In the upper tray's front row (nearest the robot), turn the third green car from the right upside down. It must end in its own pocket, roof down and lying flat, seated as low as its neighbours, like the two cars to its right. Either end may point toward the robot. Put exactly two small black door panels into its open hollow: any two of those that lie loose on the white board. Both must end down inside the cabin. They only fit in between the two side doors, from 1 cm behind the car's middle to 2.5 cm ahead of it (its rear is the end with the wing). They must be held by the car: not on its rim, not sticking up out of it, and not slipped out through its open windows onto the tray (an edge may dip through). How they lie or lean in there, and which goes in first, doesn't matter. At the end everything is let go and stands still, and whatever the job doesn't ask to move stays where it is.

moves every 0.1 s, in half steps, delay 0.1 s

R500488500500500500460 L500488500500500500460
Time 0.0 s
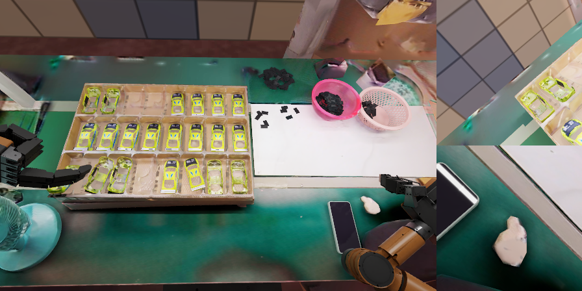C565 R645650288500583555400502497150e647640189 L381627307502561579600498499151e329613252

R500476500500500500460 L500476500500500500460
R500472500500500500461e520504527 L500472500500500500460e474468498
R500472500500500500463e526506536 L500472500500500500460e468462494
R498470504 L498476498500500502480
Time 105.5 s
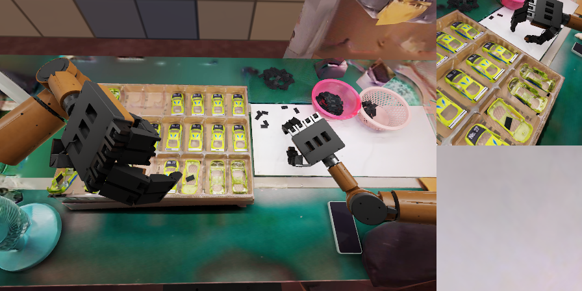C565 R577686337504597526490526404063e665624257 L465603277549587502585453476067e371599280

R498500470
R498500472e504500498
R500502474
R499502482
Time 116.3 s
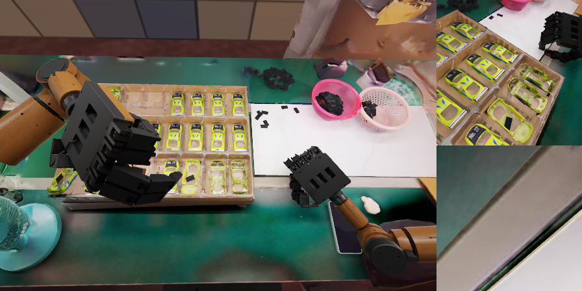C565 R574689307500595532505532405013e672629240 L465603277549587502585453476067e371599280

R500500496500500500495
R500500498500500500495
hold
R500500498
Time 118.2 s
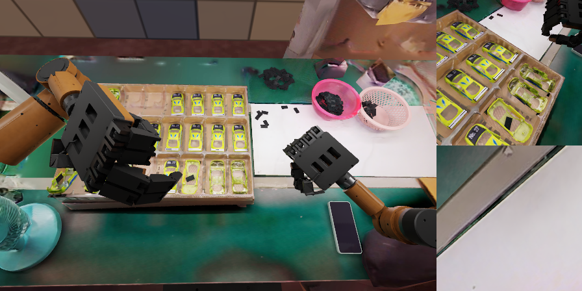C565 R565664312503597525513524404004e676621250 L465603277549587502585453476067e371599280

R446422533487482491500
R448422535487482491500
R448422535485482491500
R470452524492492496500
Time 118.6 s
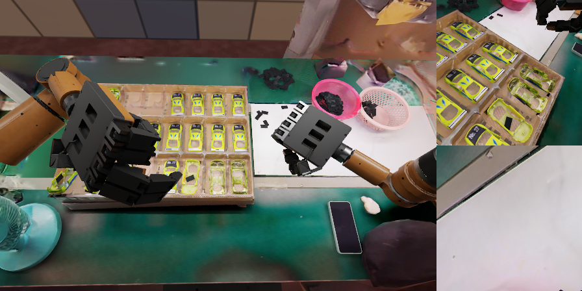C565 R553650317506599513527511404004e671606270 L465603277549587502585453476067e371599280

R502476526500500492500e483414543
R503490510
hold
hold
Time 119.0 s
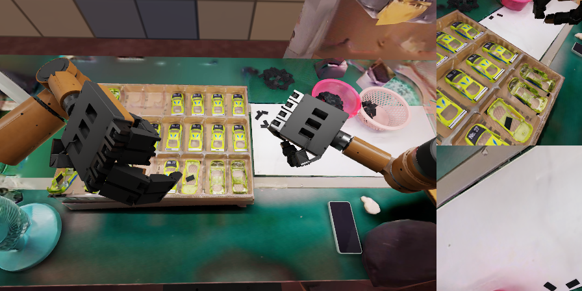C565 R552645320508599513529510405004e666589281 L465603277549587502585453476067e371599280

hold
R492500501500500500500e494502502
R473502508502500500500e475510508
R447502517504498500500e453524513
R419504517504498502500e431532516
R397504516504498502500e411542514
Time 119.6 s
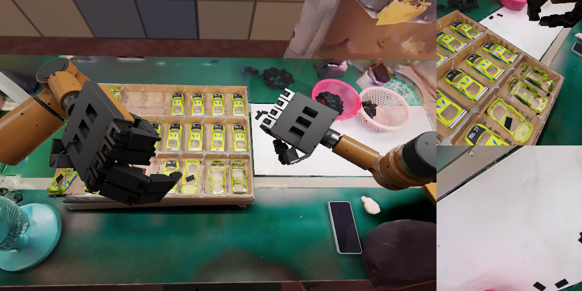C565 R544646323508599515530512405004e659591283 L465603277549587502585453476067e371599280

R379508506502496502500e393544509
R368510494e382548499
R363516479e373550486
R362520465496498500500e370550472
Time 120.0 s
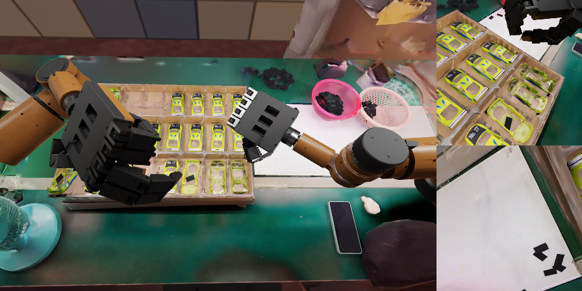C565 R518648324507598517531514406004e636600284 L465603277549587502585453476067e371599280

R367526448492498500500e374540462
R378530434492498498500e381534452
R390532425492496496500e391526447
R407530422492496496500e407518446
